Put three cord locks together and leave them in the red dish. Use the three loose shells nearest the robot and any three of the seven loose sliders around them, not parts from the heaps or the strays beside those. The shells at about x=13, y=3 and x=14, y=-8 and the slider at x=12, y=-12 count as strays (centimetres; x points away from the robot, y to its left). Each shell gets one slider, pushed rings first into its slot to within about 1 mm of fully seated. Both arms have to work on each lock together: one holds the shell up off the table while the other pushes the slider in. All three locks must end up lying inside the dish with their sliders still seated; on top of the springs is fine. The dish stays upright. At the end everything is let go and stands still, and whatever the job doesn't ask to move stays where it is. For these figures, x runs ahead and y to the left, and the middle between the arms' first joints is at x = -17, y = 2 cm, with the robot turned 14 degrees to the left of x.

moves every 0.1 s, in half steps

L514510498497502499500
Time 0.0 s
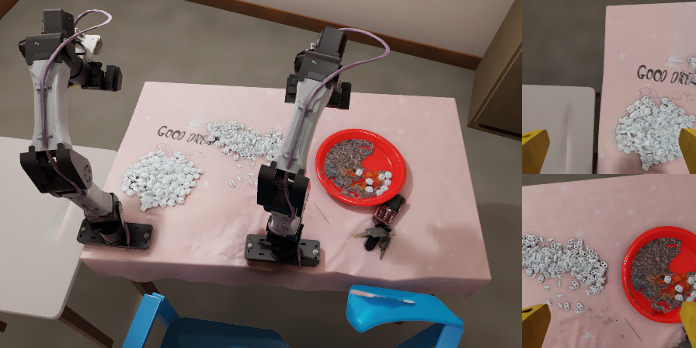C559 R530716433507588547599500486094 L392717448506589545599499489094

L531522495494502496500
L572552490486506493460
L607572485480508489460
L632584481475506489460
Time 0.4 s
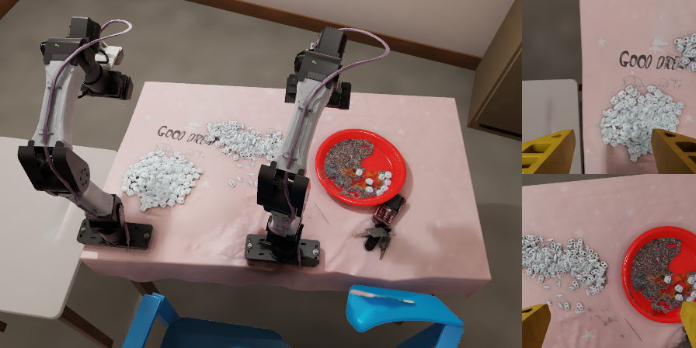C559 R530716433507588547599500486094 L405727446511593534598495481050

L635584484475502489471
L637588487475498494481
L636594492472496497495
L639598493470496502500
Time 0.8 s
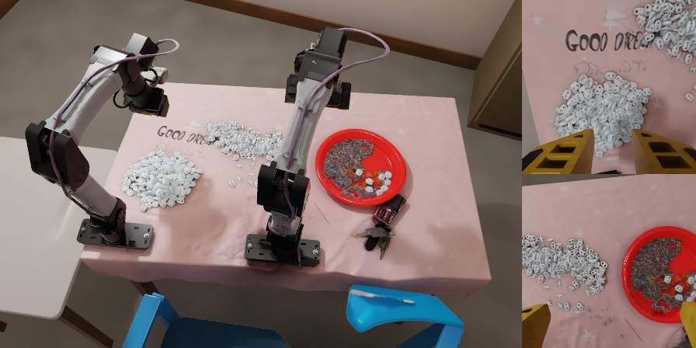C559 R530716433507588547599500486094 L429742441515597518596490473027

L639598493471494504500
L640598490475494509500
L639596488476496511500
L643590491482496513500
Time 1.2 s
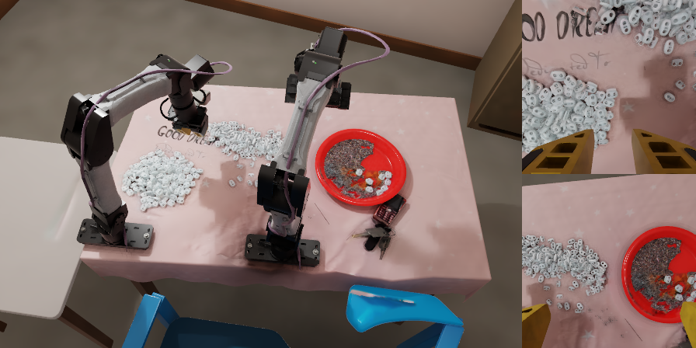C559 R530716433507588547599500486094 L449758438509600502595492471027

L642588494484496514500
L632596492487498515500
L620604488487498519500
L581598490489496516500
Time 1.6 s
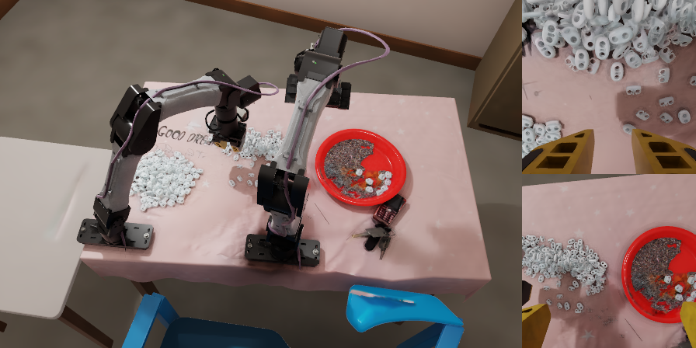C559 R530716433507588547599500486094 L475777436500600493594498467027

L550588493494494511500
L515558495497494508500
L505534502500494504500
L498522501500496504500
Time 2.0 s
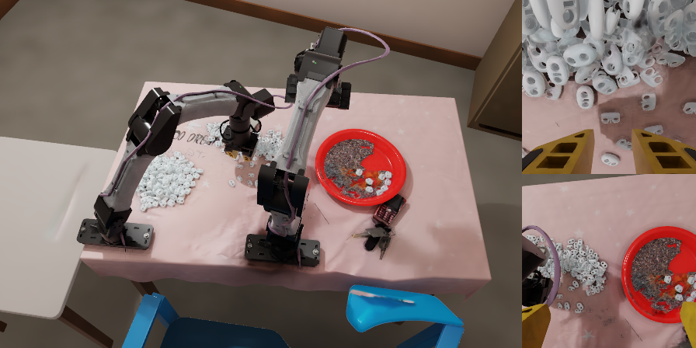C559 R530716433507588547599500486094 L480786435498600491595499467027

L493520499498496505500
L489518496497496508500
L487518495497496508500
L486518493495498509500
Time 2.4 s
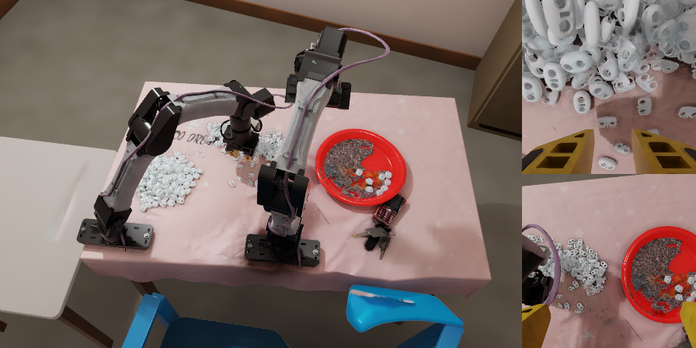C559 R530716433507588547599500486094 L481786436499600493595498468027

L484518494495498509500
L486516493495498509500
L488510492497498508500
L489502494
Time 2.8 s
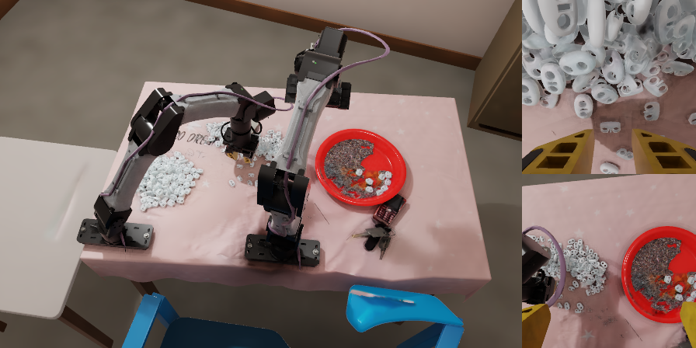C559 R530716433507588547599500486094 L480788436497600491595500469027

L491498495
L495498498
hold
hold
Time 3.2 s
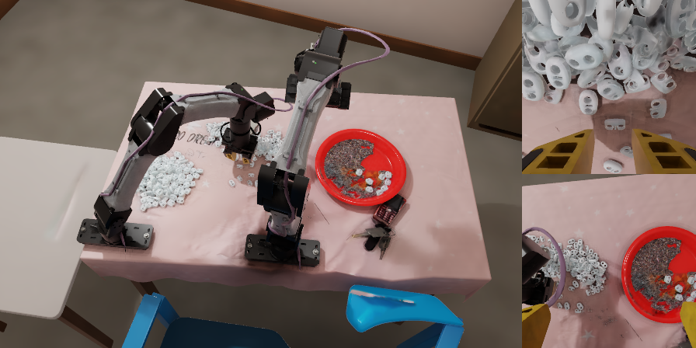C559 R530716433507588547599500486094 L479788435495599491595502469027

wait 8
L503500501
L503502501
L504510498
L504518498501498497500
L503524497
L500528496
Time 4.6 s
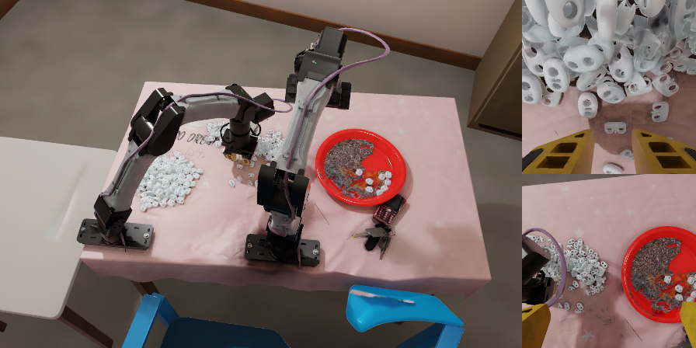C559 R530716433507588547599500486094 L479790435495599491595502470027

L501524497
L504518498
L502514499
L499514498
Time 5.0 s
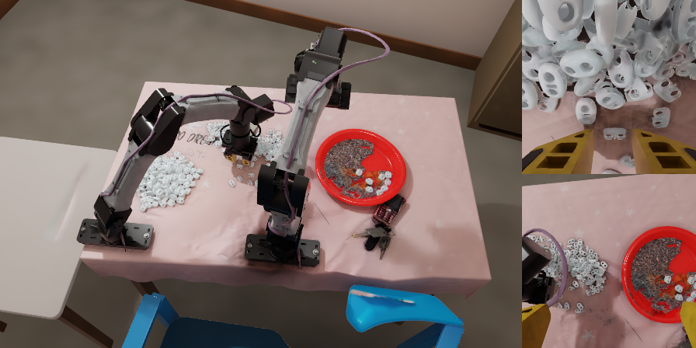C559 R530716433507588547599500486094 L479791435496600491595501470027

L498514496
L498512496
L499510498
L502506499
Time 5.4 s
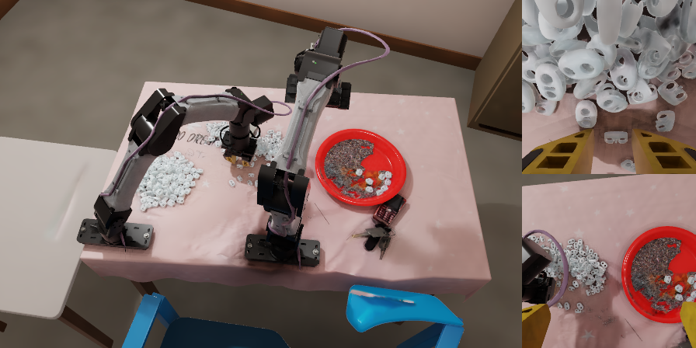C559 R530716433507588547599500486094 L479792435496600491596501470027

L502504499
hold
hold
hold
